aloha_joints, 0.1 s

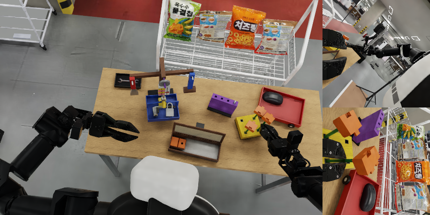R joints 84 -91 -36 -99 -86 -21 7, 473 -430 92, 82 30 -48, 28 -95 -13, 7. L joints -16 68 -30 -104 39 -45 -64, 310 124 312, -14 -98 -13, -73 19 -66, 21. Camera -8 16 1328, 39 2 -92, 9 -100 2
[-0.276, 1.189, -0.522, -1.823, 0.686, -0.794, -1.121, 0.22, 1.468, -1.593, -0.636, -1.735, -1.506, -0.367, 0.125, 0.07]

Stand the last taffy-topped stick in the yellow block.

[-0.276, 1.189, -0.522, -1.823, 0.686, -0.794, -1.121, 0.24, 1.498, -1.617, -0.612, -1.724, -1.493, -0.449, 0.100, 0.00]
